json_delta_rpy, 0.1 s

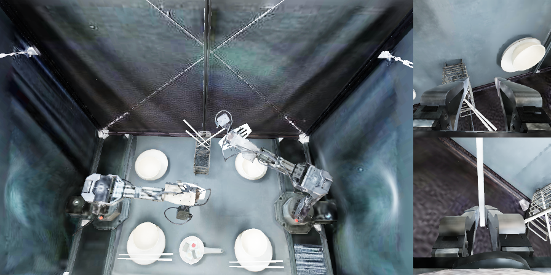R 315 -149 240, 54 -12 -83, -44 81 -40, 6. L 78 86 198, 44 19 -88, 9 96 25, 39. Camera -206 5 1248, 45 -1 -89, 2 -100 2

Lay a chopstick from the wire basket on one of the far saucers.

{"right": {"position": {"x": 0.1, "y": 0.7, "z": -11.3}, "rotation": {"roll": -2.4, "pitch": 2.8, "yaw": 7.4}, "grip": 0.00}, "left": {"position": {"x": 23.4, "y": -2.2, "z": 6.1}, "rotation": {"roll": -4.1, "pitch": -3.5, "yaw": 3.9}, "grip": 0.65}}
